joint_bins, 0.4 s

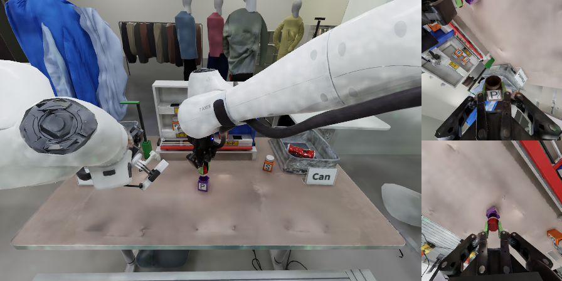R joints 59 16 -17 -106 6 122 -3, 444 23 106, 0 -1 -100, 72 -69 1, 27. L joints -34 -47 -4 -164 52 139 50, 380 239 226, 73 15 -66, -62 54 -57, 39. Camera -58 15 561, 83 -3 -55, -2 -100 2

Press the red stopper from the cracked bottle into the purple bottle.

128 128 128 128 128 128 128 0 126 120 161 137 114 110 162 0
